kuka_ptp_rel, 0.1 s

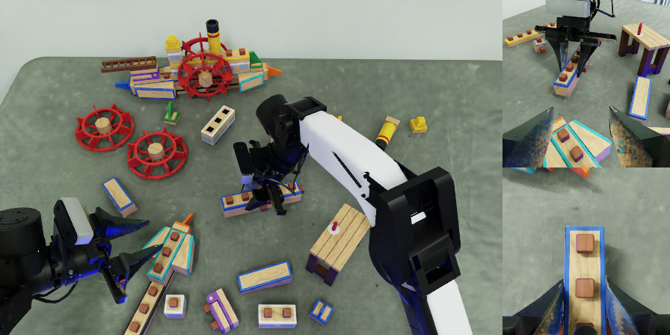R joints 28 138 122 -65 -29 -75, 408 -2 40, -14 46 -87, 97 26 -2, 31. L joints -5 60 26 2 46 26, 274 151 147, 51 -77 -38, -83 -55 0, 45. Camera 5 -8 708, 58 0 -81, 1 -100 0

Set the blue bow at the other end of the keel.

R: PTP_REL {A1 0.00, A2 0.00, A3 -0.51, A4 0.52, A5 0.00, A6 -0.05}
R: GRIP(0.0)
L: GRIP(46.4)
